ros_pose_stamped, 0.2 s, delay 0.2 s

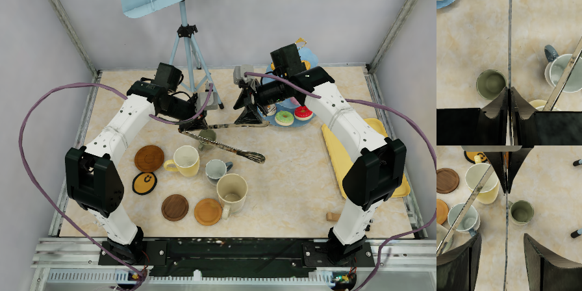R 339 -11 255, -3 90 -44, 100 4 2, 46. L 340 86 186, 7 -76 -64, -100 -7 -3, 4. Camera -160 12 950, 49 4 -87, 1 -100 -4
right_pose: {position: {x: 0.3389, y: -0.0111, z: 0.2548}, orientation: {x: -0.584, y: -0.615, z: -0.372, w: 0.377}}
right_gripper: {position: 0.0459}
left_pose: {position: {x: 0.3403, y: 0.0856, z: 0.1857}, orientation: {x: 0.659, y: -0.622, z: 0.316, w: 0.279}}
left_gripper: {position: 0.0038}

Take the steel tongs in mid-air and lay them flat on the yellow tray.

right_pose: {position: {x: 0.3464, y: -0.0103, z: 0.2104}, orientation: {x: -0.590, y: -0.613, z: -0.359, w: 0.385}}
right_gripper: {position: 0.0455}
left_pose: {position: {x: 0.3309, y: 0.0806, z: 0.1885}, orientation: {x: 0.654, y: -0.620, z: 0.306, w: 0.305}}
left_gripper: {position: 0.0000}
